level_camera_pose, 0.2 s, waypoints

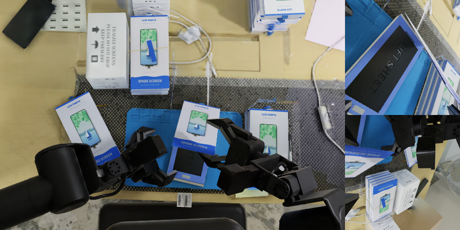R 78 854 129, -69 53 50, 22 -50 84, 65. L -15 991 114, 62 71 33, 47 0 -88, 106. Camera 1013, 0 98 20, 100 0 0
R519713282431553550522450584065 L496748279562571533547500412106

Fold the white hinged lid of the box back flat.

R520712284431553550522450584065 L497749278562571533547500412107
